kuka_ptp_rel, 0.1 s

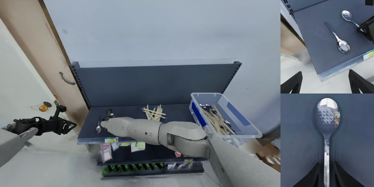R joints -61 5 95 58 -111 -19 -54, 631 279 16, 53 14 -84, 26 -97 0, 22. L joints -34 75 19 -109 64 37 11, 523 479 180, 62 -25 -75, -37 -93 1, 69. Torso joints -121. Base. Camera 154 62 722, 77 0 -64, 0 -100 0

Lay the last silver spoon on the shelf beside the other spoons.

R: PTP_REL {A1 0.01, A2 0.00, A3 0.00, A4 0.00, A5 0.00, A6 0.00, A7 0.07}
R: GRIP(23.6)
L: GRIP(70.0)
